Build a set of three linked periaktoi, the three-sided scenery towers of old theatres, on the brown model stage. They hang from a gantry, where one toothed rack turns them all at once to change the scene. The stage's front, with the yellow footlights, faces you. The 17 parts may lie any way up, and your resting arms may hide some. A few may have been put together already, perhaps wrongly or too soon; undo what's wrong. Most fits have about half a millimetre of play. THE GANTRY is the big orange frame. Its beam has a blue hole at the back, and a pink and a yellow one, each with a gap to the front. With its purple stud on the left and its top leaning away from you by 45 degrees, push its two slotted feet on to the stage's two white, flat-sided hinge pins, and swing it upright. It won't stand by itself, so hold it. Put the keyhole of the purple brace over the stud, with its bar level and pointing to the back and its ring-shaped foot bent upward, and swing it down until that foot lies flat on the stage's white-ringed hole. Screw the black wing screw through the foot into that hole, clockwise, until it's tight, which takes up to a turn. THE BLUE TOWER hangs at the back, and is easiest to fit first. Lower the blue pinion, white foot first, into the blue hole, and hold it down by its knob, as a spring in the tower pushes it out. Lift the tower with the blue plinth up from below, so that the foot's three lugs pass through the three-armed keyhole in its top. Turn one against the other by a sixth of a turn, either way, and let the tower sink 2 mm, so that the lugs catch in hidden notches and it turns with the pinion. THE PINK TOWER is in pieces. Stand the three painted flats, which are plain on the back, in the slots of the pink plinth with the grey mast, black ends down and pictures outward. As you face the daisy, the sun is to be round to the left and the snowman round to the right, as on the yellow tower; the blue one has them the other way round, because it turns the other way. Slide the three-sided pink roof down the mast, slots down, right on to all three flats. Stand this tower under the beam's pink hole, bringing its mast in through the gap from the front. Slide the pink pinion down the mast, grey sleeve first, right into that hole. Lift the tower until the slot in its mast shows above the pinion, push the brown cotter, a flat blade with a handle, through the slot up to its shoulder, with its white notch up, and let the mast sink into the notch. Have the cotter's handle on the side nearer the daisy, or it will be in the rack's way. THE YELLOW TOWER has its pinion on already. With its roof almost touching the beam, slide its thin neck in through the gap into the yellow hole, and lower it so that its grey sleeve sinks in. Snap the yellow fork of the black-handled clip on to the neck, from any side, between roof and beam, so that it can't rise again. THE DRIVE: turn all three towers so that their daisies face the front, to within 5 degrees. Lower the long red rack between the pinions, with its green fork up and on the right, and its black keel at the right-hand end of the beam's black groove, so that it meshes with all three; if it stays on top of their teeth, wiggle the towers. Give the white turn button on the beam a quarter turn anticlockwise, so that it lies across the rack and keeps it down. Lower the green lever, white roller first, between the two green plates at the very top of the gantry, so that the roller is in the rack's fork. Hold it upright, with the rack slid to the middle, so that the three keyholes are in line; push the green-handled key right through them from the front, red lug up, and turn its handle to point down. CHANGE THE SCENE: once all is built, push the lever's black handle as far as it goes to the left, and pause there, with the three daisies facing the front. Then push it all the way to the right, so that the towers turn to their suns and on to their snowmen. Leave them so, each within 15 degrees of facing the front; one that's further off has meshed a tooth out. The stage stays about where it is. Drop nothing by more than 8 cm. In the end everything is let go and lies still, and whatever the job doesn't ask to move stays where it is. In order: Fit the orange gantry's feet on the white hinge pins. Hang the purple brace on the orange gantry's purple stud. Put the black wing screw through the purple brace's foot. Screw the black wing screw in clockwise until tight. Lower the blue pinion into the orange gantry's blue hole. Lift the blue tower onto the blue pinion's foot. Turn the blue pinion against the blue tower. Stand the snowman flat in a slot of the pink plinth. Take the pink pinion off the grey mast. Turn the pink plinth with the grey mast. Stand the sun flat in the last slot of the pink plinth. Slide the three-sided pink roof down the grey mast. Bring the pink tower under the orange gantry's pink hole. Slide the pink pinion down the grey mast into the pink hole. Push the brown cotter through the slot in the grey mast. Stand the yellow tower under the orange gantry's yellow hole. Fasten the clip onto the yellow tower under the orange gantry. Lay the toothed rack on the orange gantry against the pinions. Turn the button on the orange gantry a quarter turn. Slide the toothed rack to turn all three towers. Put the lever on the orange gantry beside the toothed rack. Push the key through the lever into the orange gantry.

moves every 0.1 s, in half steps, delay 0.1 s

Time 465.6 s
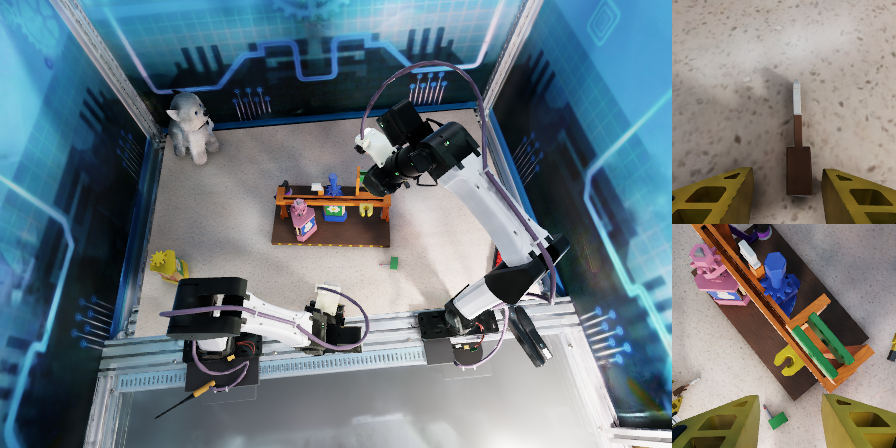C563 R515673362462587533564499577028 L487747313508575565599501486032

L515504509
L512504505
L510504501
L508504499
L504504498
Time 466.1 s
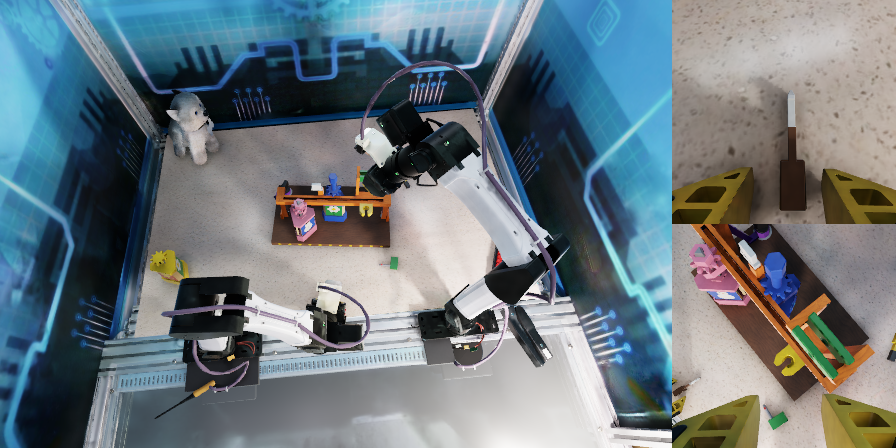C563 R515673362462587533564499577028 L488747315509574567599501486032

L502504496
L503504494
L503504494
L503504494
L503504494
L503504494
L503504494
L502502496
L502502496
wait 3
L500502498496500500468
L500502498498500500468
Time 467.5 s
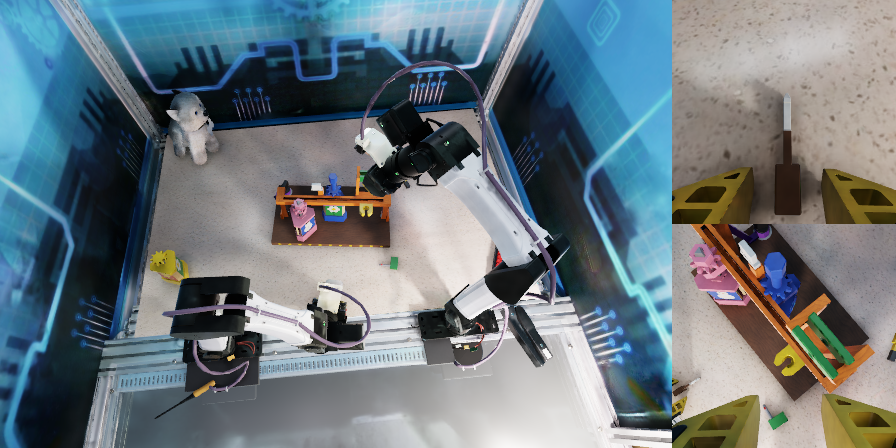C563 R515673362462587533564499577028 L488747315509574567599501486022

L500502498498500500488
L500502498498500500490
L500502498498500500489
L500502498498500500489
L494486497498500502490
L490472497498500504490
L496458496498500502490
L498444498498502498490
L496448502
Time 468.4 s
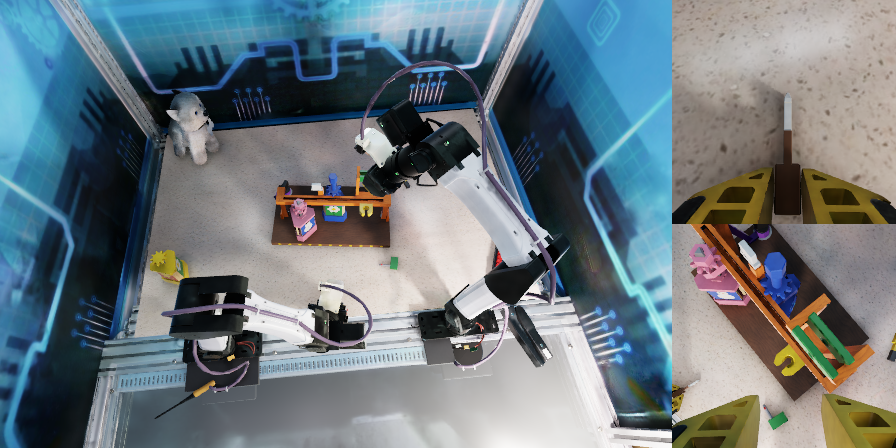C563 R515673362462587533564499577028 L489747314509577563599500486011

L493452511510500499490
L494456518514498499490
L496456520516498499490
L496456522518498498490
L496458522518498498490
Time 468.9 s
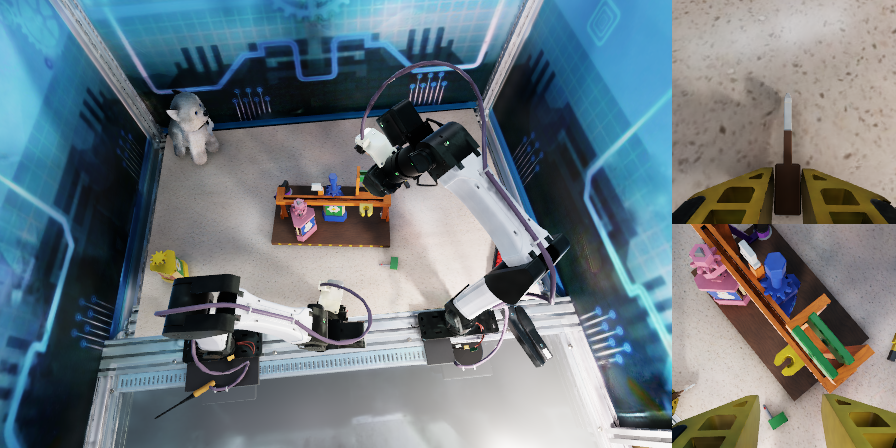C563 R515673362462587533564499577028 L489746312509581558599500485011

L496460522518498498490
L498466522518498498490
L498476520516498499490
L499486516514500499490
L499492510510500501490
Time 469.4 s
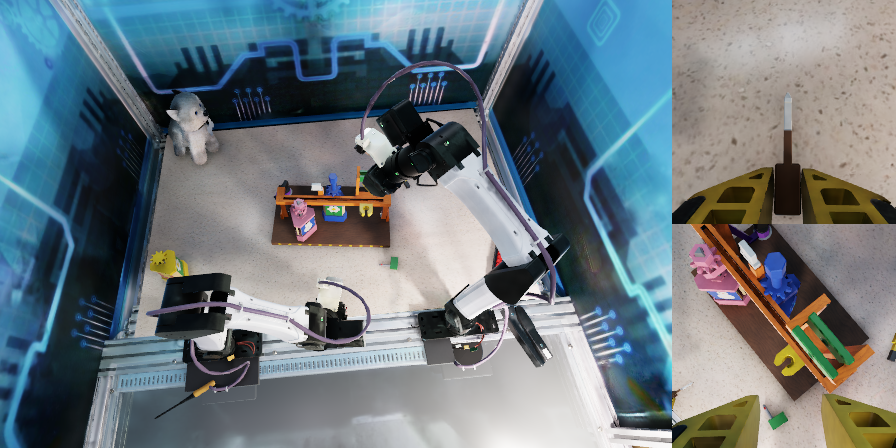C563 R515673362462587533564499577028 L489741313510578562599499485011

L501496506
hold
hold
hold
L502502496
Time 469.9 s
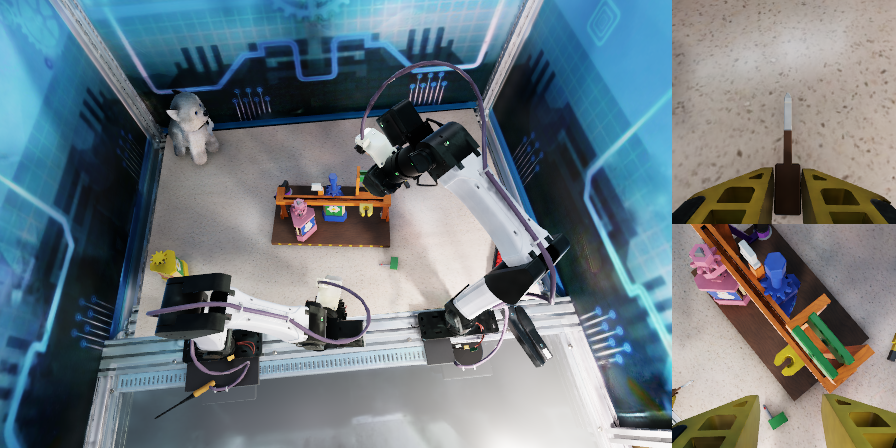C563 R515673362462587533564499577028 L488740315509575565599500486011

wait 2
L479486492495506516490
L457468486491514529490
L464442495483522537490
L480428504473526538490
L490444505473522534490
L477462514467526537490
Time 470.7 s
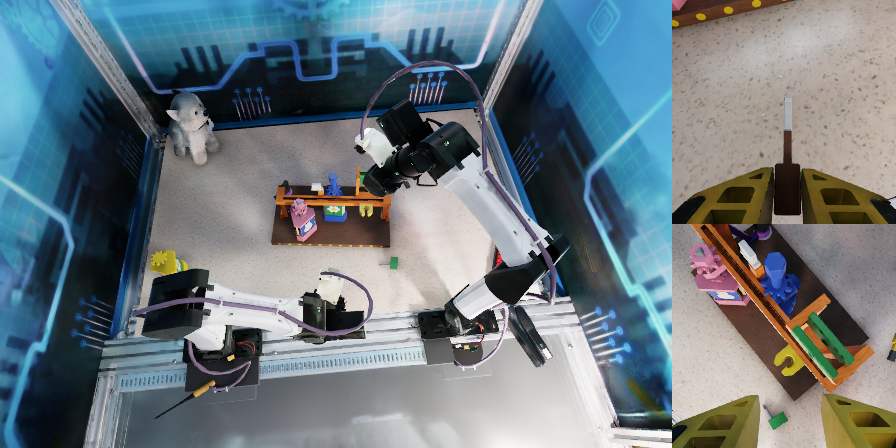C563 R515673362462587533564499577028 L488729316506579562597509478011

L462478517458532541490
L458478525453536536490
L464474525449540530490
L466476519448546522490
L471480516446550516490
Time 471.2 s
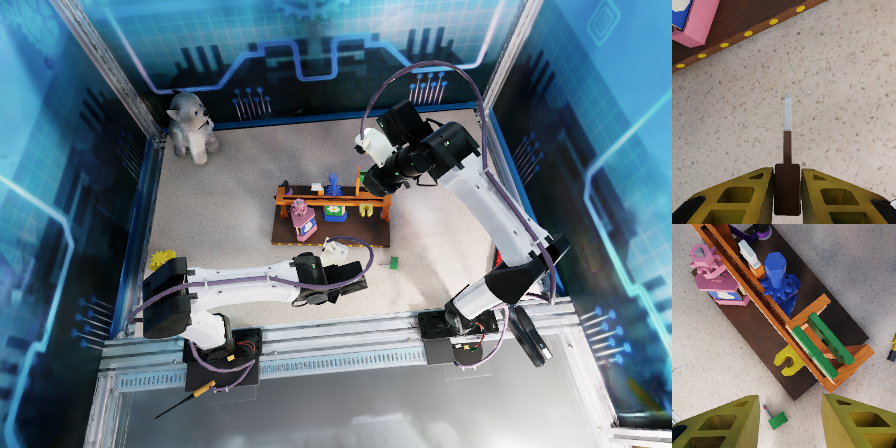C563 R515673362462587533564499577028 L483722326497589545591521463011

L471480516447554506490
L475476516450558498490
L477472516455560488490
L481466516458562480490
L482462519464562473490
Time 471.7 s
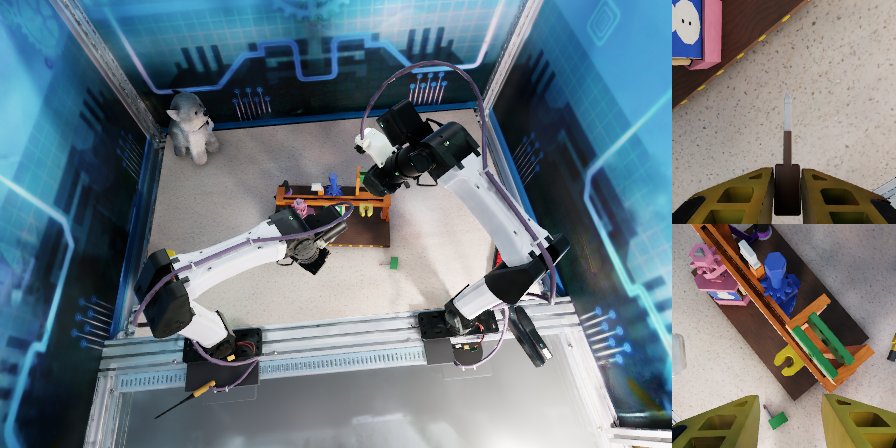C563 R515673362462587533564499577028 L476717336501598522578513439011

L484456521469562465490
L484454523477560460490
L484450523484560454490
L484446523492558451490
L486440525500556448490
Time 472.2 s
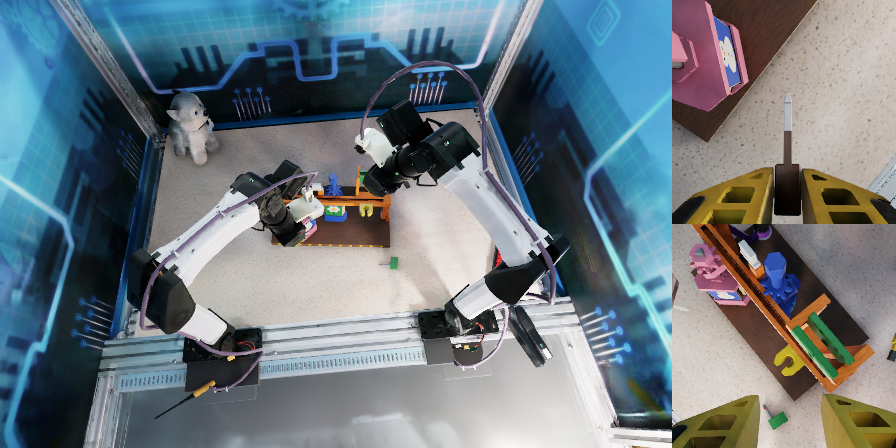C563 R515673362462587533564499577028 L467710347519598508560495420011

R484488523510502501500 L490442519506550450490
R468476547520506504500 L497446516510546455490
R452462568530510507500 L501448512512540457490
R457464563528510506500 L512458503509532463490
R442472549531512509500 L507460507511528465490
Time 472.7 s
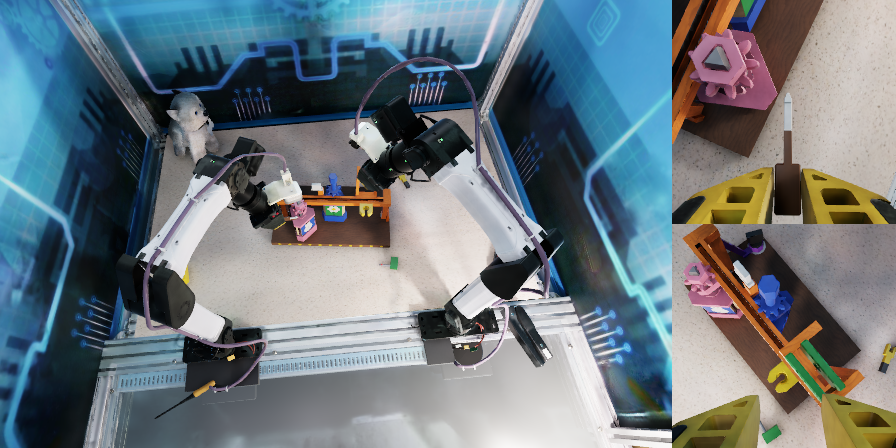C563 R511671367462584539565494576028 L459701354538592508540492409011

R428476540535512511500 L503458510515528463490
R409482536539512513500 L494448522521526462490
R433492534529514511500 L503456514517522465490
R435498533529518513540 L502458522521518470490
R427500528531520515540 L495458532525512470490
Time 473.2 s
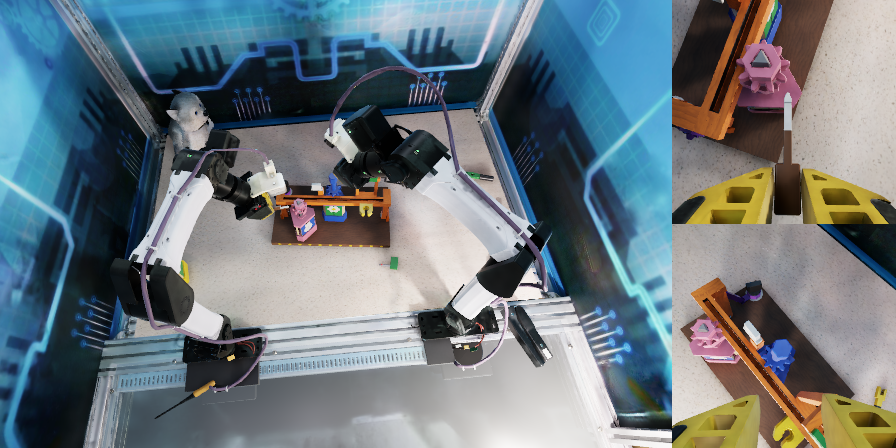C563 R498669370459575553566484573038 L454697359548587513530498405011

R410502516535520517536 L482454549531508470490
R428496518529518516516 L492458542528506472490
R439504511528522522508 L504480526520506476490
R444514499530524527500 L511504513512506477490
R439522483532526529500 L506526504506502476490
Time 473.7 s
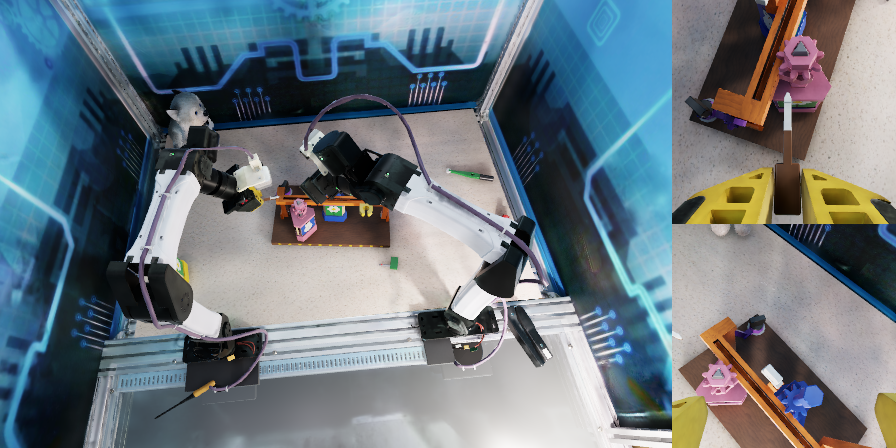C563 R485674369459564565570477567083 L448694364552583521530505405011

R442514469535524539500 L518534498502504478490
R452500472538528549500 L536528497502506480490
R470496479534530551500 L548516498504510480490
R473490484533532557500 L544504500506508480490
R473490486531532561500 L538496499504506480490
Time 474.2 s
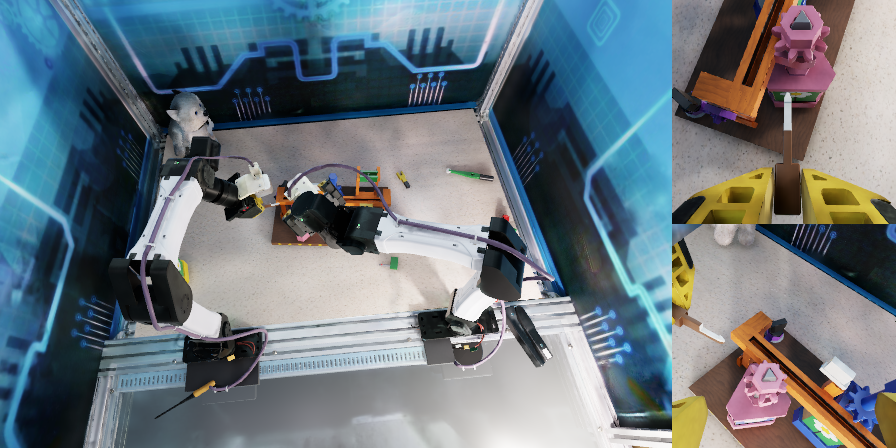C563 R474690359458551576577475559083 L447702363553583520530503405011

R479494488527530559500 L530492501504504480490
R481512490521528556500 L528490498504504480490
R482534494518528554500 L528490496502504480490
R487556493514530551500 L529490494502504480490
R492534497511524541500 L526490496502504482490
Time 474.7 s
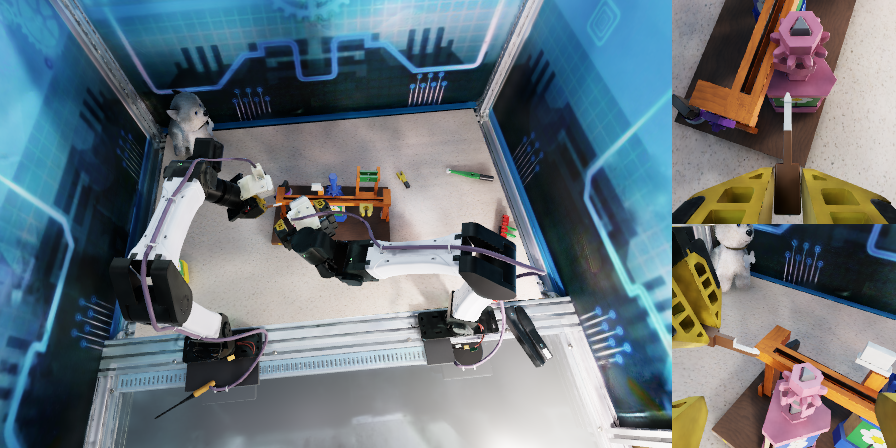C563 R470698355458530586587488547083 L449702364554581520530504405011

R498532502509522537500 L522490498501504486490
R503534508507524535500 L516490499501502490490
R507562509503524530500 L510494499501502494490
R508564505502520522500 L504496498
R513564507501518512500
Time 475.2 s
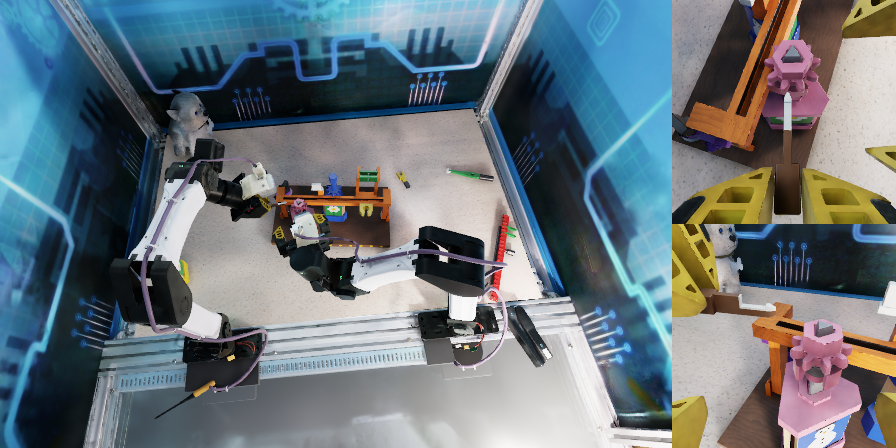C563 R468711355463522590593499538083 L452701364560578520529503404011

R515562509501518506500
R517572511500518500500
R519570512498516496500
R521562514500514500500
R521548514502514504500
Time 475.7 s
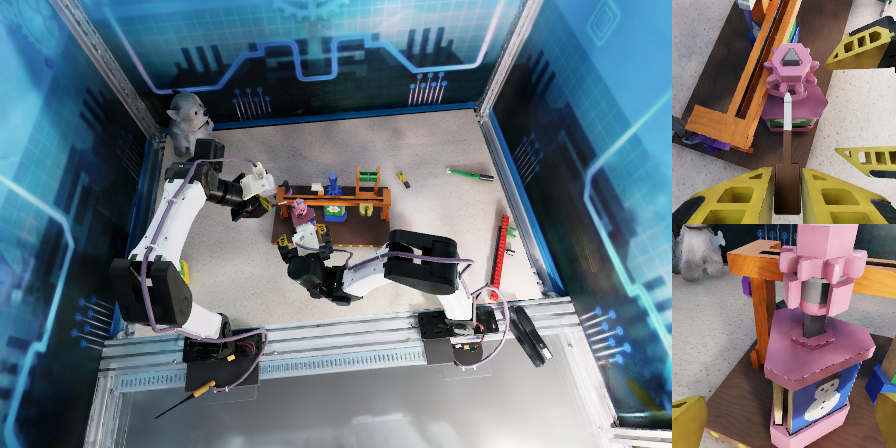C563 R469724356469523592595497533083 L452701363560577520528503404011

R521546514502512504500
R523542514502512504500
R523536514502512504500
R523530516502512504500
R523528514502512502500
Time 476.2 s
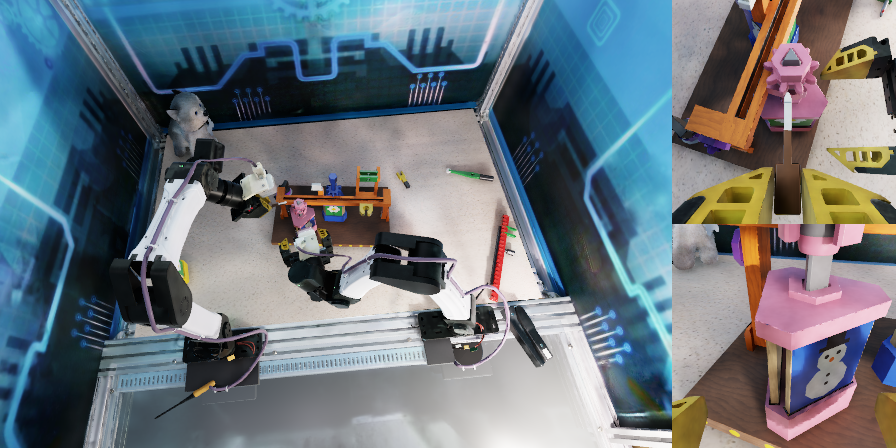C563 R469731356470524592595498531083 L452701363560577520528503404011

R523526514502512502500
R525528514502512502500
R525528514502512502500
R525524514502512502500
R523518512502510502500
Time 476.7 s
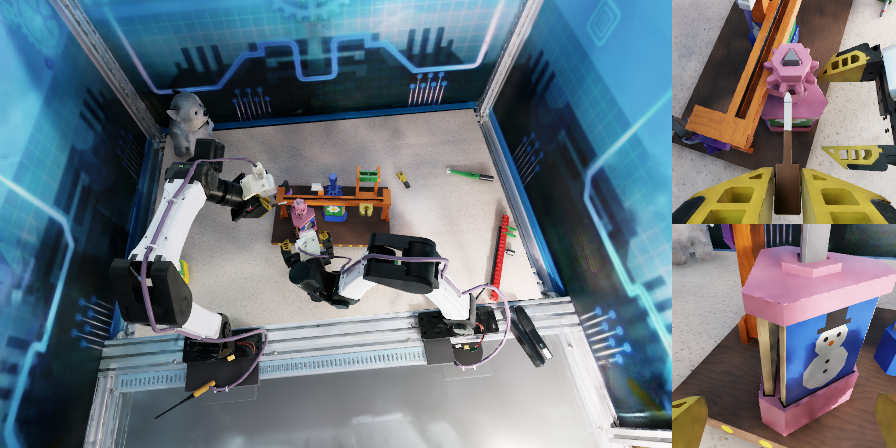C563 R469735357471524593595498530083 L452701363560577520528503404011

R521512510502510502500
R521512510502510500500
R521512510502510500500
R523512510502510500500
R519512508502508500500
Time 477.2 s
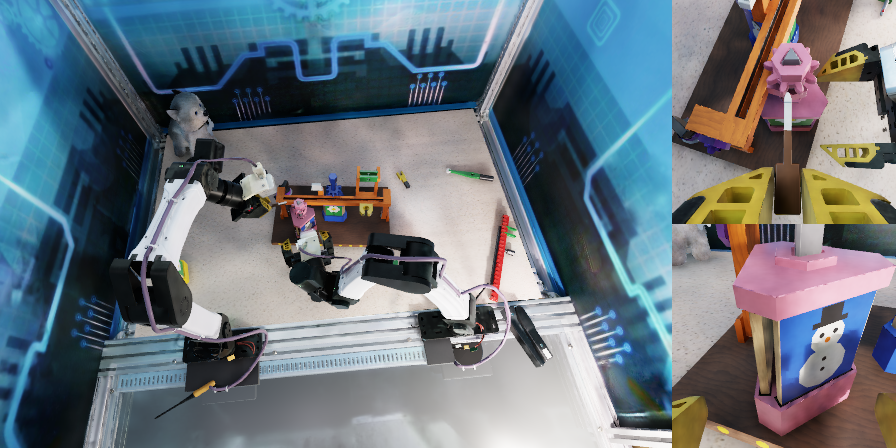C563 R470735357472523593596499529083 L452701363560577520528503404011

R514508505
R506502503
hold
hold
hold
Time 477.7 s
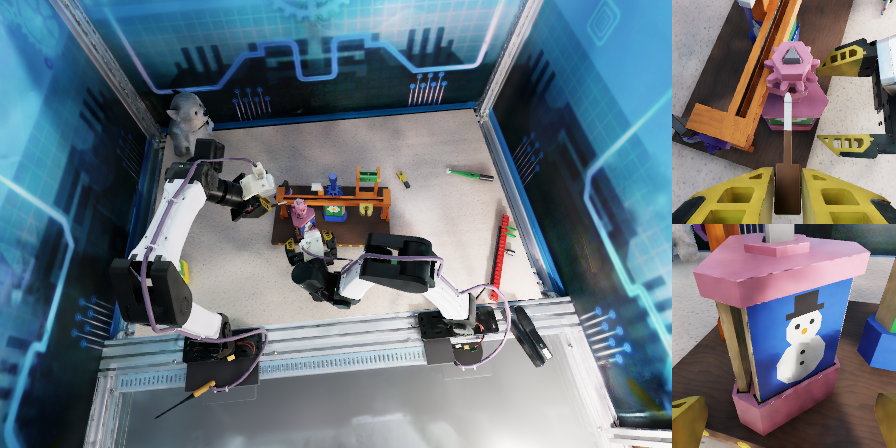C563 R472736358475522594597499526083 L452701364560577520529503404011

hold
R489498511498494502500
R478496522500490504500
R477500532498490502500
R473504530498488500500
R468502521498486500500
